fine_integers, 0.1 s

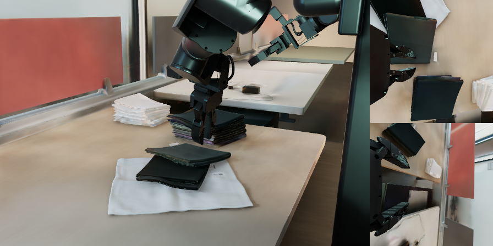R 265 -384 213, 81 10 -58, 12 -99 0, 105. L 250 89 55, 17 -25 -95, -19 -96 21, 30. Camera -179 1084 406, 42 -86 -27, -90 -44 1
26458,-38391,21272,-27439,-1696,-14064,10520,25022,8875,5475,28828,-2547,2772,3000

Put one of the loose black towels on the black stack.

26457,-38382,21272,-27437,-1699,-14067,10520,24906,8983,5273,28844,-2540,2756,3012
